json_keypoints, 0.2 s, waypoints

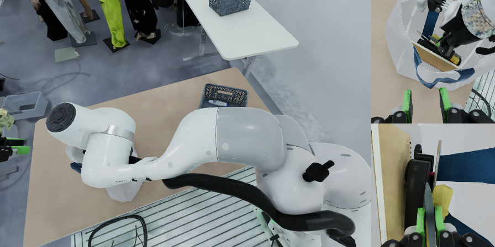R 470 196 137, 21 -1 -98, 8 -100 3, 9. L 467 381 339, 17 -57 -81, -85 -51 17, 33. Camera 133 20 774, 48 -17 -86, -35 -94 -1
{"right": {"points": [444.5, 196.8, 254.6, 469.0, 209.8, 137.0, 471.2, 181.3, 137.8]}, "left": {"points": [446.0, 449.4, 435.9, 444.3, 368.1, 343.7, 488.9, 394.8, 334.5]}}

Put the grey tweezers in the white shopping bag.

{"right": {"points": [443.8, 196.8, 254.4, 469.0, 214.5, 136.8, 471.9, 176.9, 137.9]}, "left": {"points": [446.0, 448.7, 436.5, 444.3, 367.6, 344.2, 489.0, 394.4, 335.0]}}
